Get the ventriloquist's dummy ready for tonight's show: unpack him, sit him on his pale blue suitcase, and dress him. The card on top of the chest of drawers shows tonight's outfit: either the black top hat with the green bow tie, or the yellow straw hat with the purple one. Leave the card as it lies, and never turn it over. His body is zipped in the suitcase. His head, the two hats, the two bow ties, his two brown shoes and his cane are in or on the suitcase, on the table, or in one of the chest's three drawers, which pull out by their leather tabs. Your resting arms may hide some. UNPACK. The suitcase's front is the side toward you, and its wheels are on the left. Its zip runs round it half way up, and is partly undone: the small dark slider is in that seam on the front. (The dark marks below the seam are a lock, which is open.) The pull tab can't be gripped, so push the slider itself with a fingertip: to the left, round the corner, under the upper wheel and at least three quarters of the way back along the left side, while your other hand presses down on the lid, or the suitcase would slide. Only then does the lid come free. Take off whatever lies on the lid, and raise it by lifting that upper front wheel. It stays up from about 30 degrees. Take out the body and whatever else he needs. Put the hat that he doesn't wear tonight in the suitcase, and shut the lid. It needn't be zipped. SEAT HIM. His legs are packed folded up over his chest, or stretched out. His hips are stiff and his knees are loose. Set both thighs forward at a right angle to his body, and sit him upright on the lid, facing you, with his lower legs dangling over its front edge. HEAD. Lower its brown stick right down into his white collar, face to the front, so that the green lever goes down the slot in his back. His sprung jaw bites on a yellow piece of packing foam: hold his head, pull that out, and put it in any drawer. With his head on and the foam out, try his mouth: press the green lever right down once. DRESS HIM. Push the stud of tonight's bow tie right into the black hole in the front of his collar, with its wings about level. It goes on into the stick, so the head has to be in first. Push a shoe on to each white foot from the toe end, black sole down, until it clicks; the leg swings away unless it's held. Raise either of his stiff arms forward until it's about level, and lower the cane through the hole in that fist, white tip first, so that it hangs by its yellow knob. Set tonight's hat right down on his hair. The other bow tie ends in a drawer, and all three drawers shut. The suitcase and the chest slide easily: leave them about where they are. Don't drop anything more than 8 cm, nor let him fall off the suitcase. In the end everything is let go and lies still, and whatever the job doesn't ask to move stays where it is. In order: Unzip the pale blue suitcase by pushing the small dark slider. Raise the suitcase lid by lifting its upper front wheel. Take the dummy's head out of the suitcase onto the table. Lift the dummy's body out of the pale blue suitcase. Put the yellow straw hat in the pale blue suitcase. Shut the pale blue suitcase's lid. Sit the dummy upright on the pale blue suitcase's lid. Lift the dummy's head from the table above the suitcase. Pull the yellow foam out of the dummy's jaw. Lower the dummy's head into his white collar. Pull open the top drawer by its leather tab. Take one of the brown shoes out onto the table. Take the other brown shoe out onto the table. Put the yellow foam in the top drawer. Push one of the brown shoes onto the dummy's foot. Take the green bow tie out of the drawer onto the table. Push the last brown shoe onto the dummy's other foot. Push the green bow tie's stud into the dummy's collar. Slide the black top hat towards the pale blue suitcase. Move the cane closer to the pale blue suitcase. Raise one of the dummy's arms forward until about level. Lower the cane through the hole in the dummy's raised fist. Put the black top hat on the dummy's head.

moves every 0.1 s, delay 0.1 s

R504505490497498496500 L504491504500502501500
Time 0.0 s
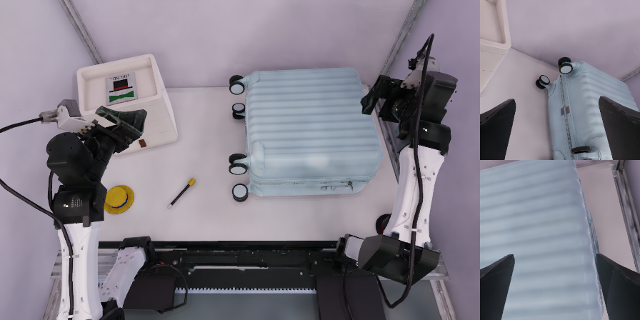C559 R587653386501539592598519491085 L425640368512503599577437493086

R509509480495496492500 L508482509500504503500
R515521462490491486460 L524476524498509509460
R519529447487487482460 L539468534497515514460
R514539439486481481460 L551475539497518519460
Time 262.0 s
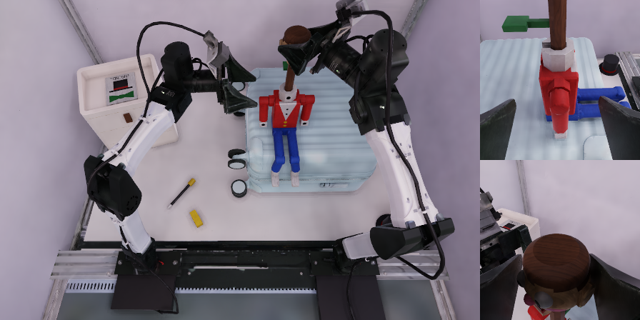C559 R523606390431481570571499570068 L504642389600499501501500400085

R500507500
R500507500
R500507500
R500505500
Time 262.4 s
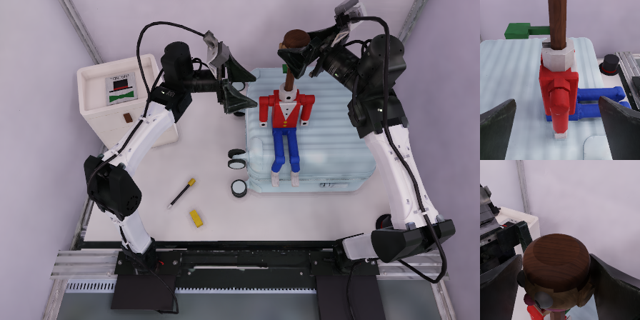C559 R523607390431480570571499570068 L504642389600499501501500400085

R500503500
hold
hold
hold
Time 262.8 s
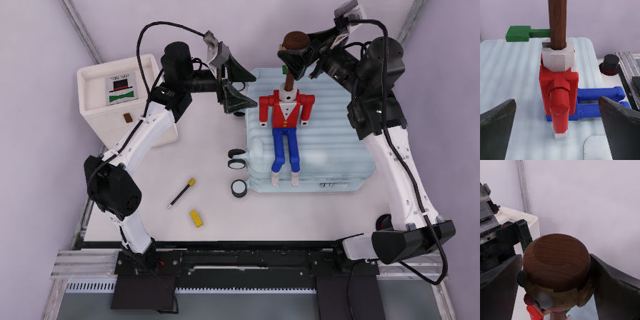C559 R523608390431480570572499570068 L504642389600499501501500400085

R500504500
R500506500
R500511501
R500514501
R499518501
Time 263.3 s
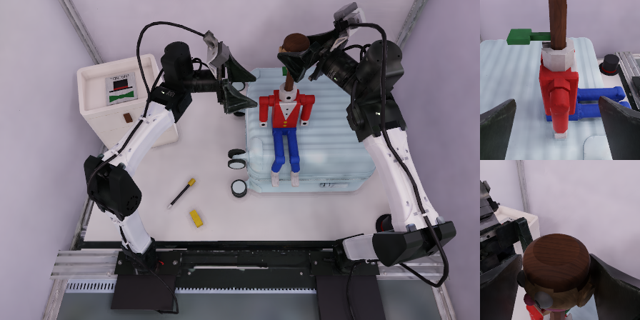C559 R523611390431480570572499570068 L504642389600499501501500400085

R499520501
R499520500
R500520500
R500519500
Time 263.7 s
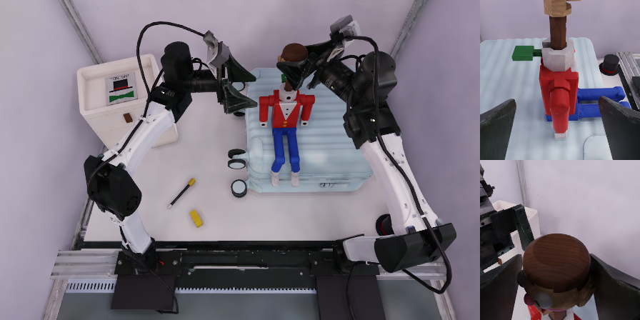C559 R523616390432479570572499570068 L504642389600499501501500400085

R500524502
R498524506496500499490
R497529509494500498490
R496534511492500498490
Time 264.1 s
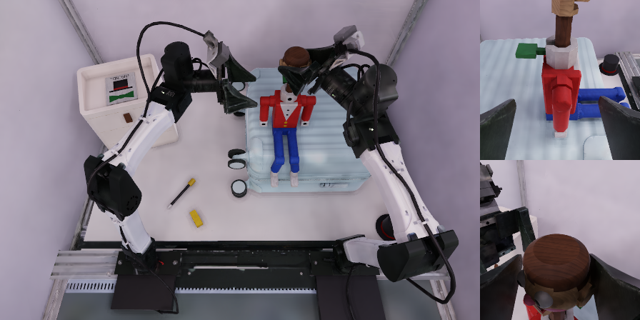C559 R524616388432474568572495569068 L504642389600499501501500400085

R498537511491500498490
R498540512490500497490
R497543513488500496490
R495546515487499496490
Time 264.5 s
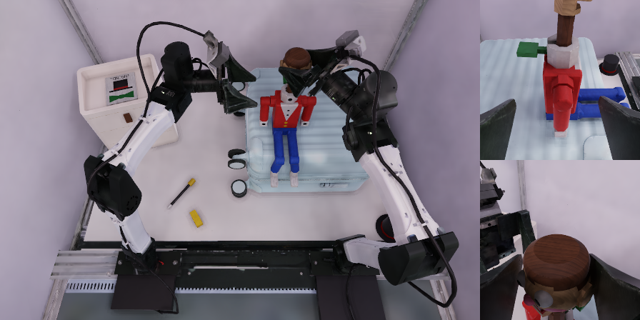C559 R524616386433469567572493569068 L504642389600499501501500400085

R495549515486499495490
R495552516485499495490
R494553517484499494490
R494552518483499494490
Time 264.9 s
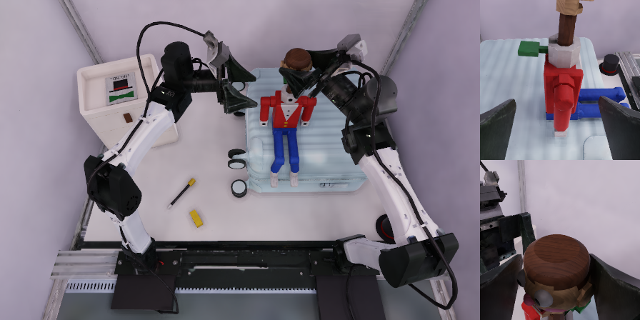C559 R524616385433466566572492569068 L504642389600499501501500400085

R494553519482499494490
R494553519482499494490
R494553519482499494490
R494553519482499493490
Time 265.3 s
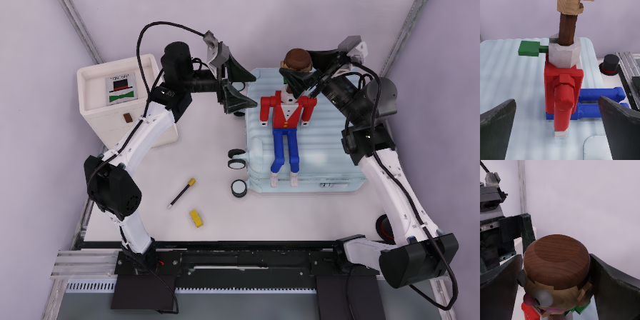C559 R524615385433465566572492569068 L504642389600499501501500400085

R494553519481499493490
R494553519481499493490
R493551519481499493490
R494548519481499493490
R494543519481499493490
R494538519481499493490
R493533519482499493490
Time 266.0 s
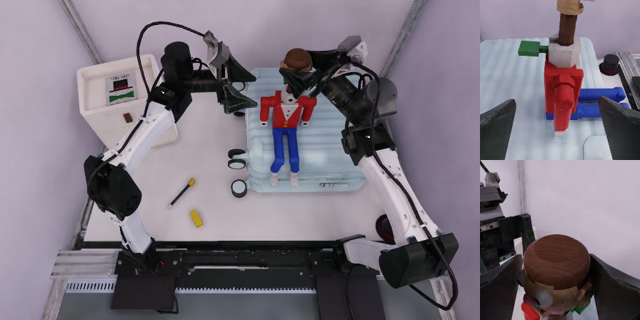C559 R524616386433466566572492569068 L504642389600499501501500400085

R494522516484499495490
R495507510489499496490
R497497506492499497490
R498492505494499498490
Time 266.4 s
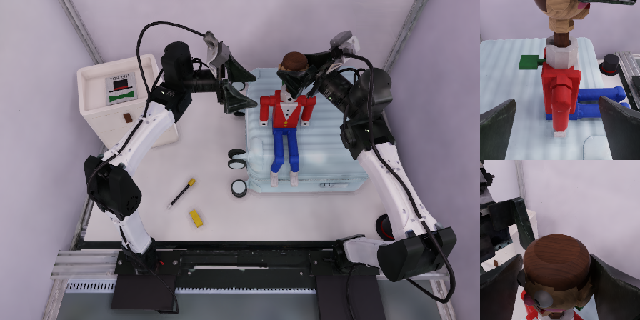C559 R523621389432476570572497569068 L504642389600499501501500400085

R498489504496499499490
R497487503496499499490
R497487504496499499490
R497493505496499499490
